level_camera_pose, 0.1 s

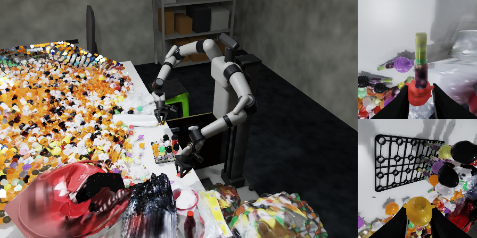R -104 1105 1571, 7 75 -65, 37 -63 -68, 25. L 8 1152 1177, -26 96 -14, 55 3 -84, 26. Camera 1242, 0 56 83, 100 0 0
R474776643507575435537437432025 L502788544474596486555503416026

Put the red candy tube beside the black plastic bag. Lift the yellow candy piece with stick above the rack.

R475774640509570430535432436000 L509794544476596488548501412000
